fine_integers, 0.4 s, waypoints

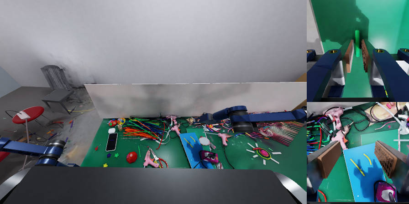R 449 -329 218, 42 11 -90, -8 -98 -16, 52. L 140 450 18, 0 0 -100, 100 0 0, 13. Base. Camera 16 -1 822, 74 0 -68, 1 -100 1
44887,-32935,21805,-29277,1690,-6424,5168,13985,44977,1774,22176,22204,-13,1313,0,0,0

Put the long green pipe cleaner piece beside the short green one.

44893,-32972,21798,-29276,1738,-6422,5226,13678,44663,2568,22174,22189,-50,1347,6,15,0
